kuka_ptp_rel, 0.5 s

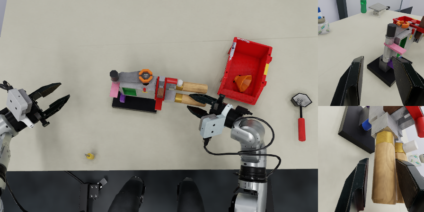R joints -29 -31 -4 15 -7 -31 65, 347 -78 101, 40 86 -32, 67 -3 74, 32. L joints -74 94 -99 18 -105 -29 -58, 324 244 182, 68 -72 -12, -72 -69 0, 34. Camera 137 -6 823, 26 2 -97, 8 -100 0

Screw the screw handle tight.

R: PTP_REL {A1 2.13, A2 3.89, A3 -5.36, A4 8.25, A5 -22.02, A6 -23.87, A7 -22.92}
R: GRIP(31.7)
L: GRIP(34.9)
